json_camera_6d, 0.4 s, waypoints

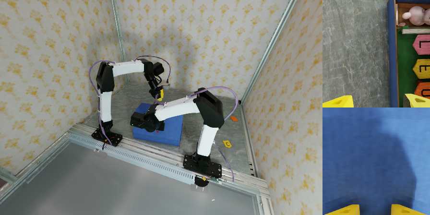R -19 91 786, 16 2 99, 98 8 -16, 24. L -2 -65 877, 44 82 37, -21 50 -84, 37. Camera 710, 0 -77 -64
{"right": {"position": [-0.019, 0.091, 0.786], "rotation": [0.087, -0.996, 0.008, 0.983, 0.084, -0.164], "gripper": 0.024}, "left": {"position": [-0.002, -0.065, 0.877], "rotation": [0.873, -0.293, -0.389, -0.208, 0.497, -0.842], "gripper": 0.037}}

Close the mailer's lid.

{"right": {"position": [-0.024, 0.095, 0.828], "rotation": [0.109, -0.994, 0.026, 0.983, 0.104, -0.148], "gripper": 0.023}, "left": {"position": [0.002, -0.068, 0.877], "rotation": [0.868, -0.291, -0.404, -0.220, 0.504, -0.835], "gripper": 0.037}}
